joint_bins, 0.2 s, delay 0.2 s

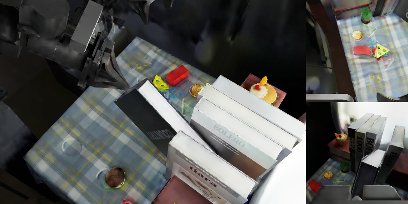R joints 34 83 56 3 9 3, 374 -25 182, 84 38 -39, 42 -91 1, 0. L joints -3 70 59 -46 7 10, 278 221 146, 53 -15 -83, -26 -97 0, 73. Camera 616 -253 678, -30 41 -86, 81 59 0

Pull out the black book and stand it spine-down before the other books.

134 120 115 132 134 131 0 128 128 128 128 128 128 255
